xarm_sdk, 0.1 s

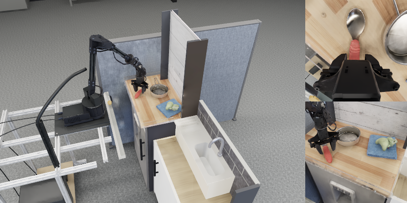R 257 96 26, 1 0 -100, 76 -65 1, 38. Camera -13 -979 878, 23 73 -65, 95 -31 -1
arm.set_servo_cartesian([257.1, 95.6, 25.9, 179.3, -0.4, 49.4])
arm.set_gripper_position(580)

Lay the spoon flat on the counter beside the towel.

arm.set_servo_cartesian([256.1, 96.7, 17.9, 179.5, -0.1, 49.8])
arm.set_gripper_position(576)
